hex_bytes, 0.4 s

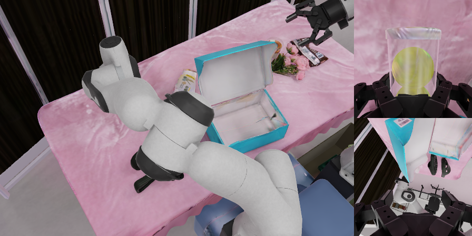R 380 797 860, -82 55 -14, 36 30 -88, 85. L -186 1107 799, 7 100 -1, 69 -4 73, 68. Camera 1213, 0 84 55, 100 0 0

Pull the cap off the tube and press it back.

6528C1A2D7F980380800962187D61F77D70F61DAC5
